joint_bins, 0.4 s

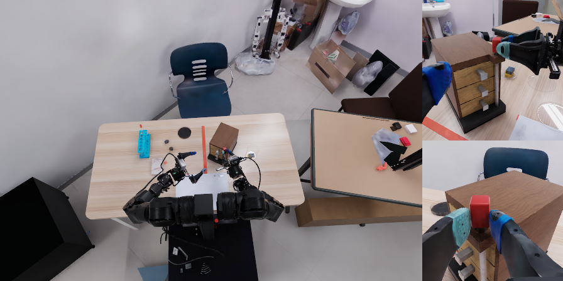R joints 4 36 -46 84 37 -15 30, 349 -109 186, 95 32 1, 32 -95 0, 16. L joints -15 -44 53 84 -29 -26 -35, 284 22 227, 43 -90 8, -90 -43 0, 94. Camera -188 -4 1346, 46 -3 -89, -7 -100 -1

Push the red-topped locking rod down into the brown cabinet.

128 128 128 130 129 127 127 97 128 128 128 128 128 128 128 255
